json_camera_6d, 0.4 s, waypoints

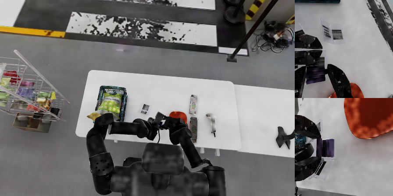R 84 186 1411, -57 5 82, -42 84 -34, 48. L 32 169 1420, 1 -22 97, 88 47 10, 2. Camera 1457, 1 -37 -93
{"right": {"position": [0.084, 0.186, 1.411], "rotation": [0.711, 0.535, 0.456, -0.416, 0.843, -0.341], "gripper": 0.048}, "left": {"position": [0.032, 0.169, 1.420], "rotation": [0.478, -0.855, -0.199, 0.878, 0.467, 0.102], "gripper": 0.002}}

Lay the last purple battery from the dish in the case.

{"right": {"position": [0.069, 0.184, 1.418], "rotation": [0.710, 0.537, 0.455, -0.415, 0.842, -0.346], "gripper": 0.044}, "left": {"position": [0.032, 0.169, 1.420], "rotation": [0.478, -0.855, -0.200, 0.879, 0.467, 0.102], "gripper": 0.000}}
